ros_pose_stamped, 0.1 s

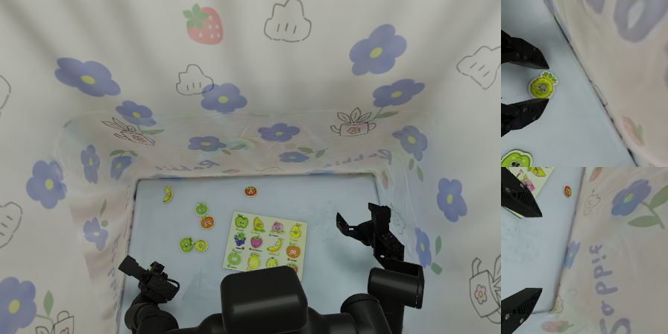R 373 -341 212, 79 20 -58, 23 -97 -1, 108. L 225 383 52, 28 41 -87, 82 -57 0, 52. Camera 58 5 1291, 41 -1 -91, -7 -100 -2
right_pose: {position: {x: 0.3732, y: -0.3411, z: 0.2116}, orientation: {x: -0.884, y: -0.102, z: -0.452, w: 0.059}}
right_gripper: {position: 0.1080}
left_pose: {position: {x: 0.2250, y: 0.3832, z: 0.0518}, orientation: {x: -0.857, y: -0.447, z: -0.227, w: 0.118}}
left_gripper: {position: 0.0524}

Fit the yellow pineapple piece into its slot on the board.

left_pose: {position: {x: 0.2263, y: 0.3843, z: 0.0497}, orientation: {x: -0.857, y: -0.447, z: -0.226, w: 0.119}}
left_gripper: {position: 0.0517}
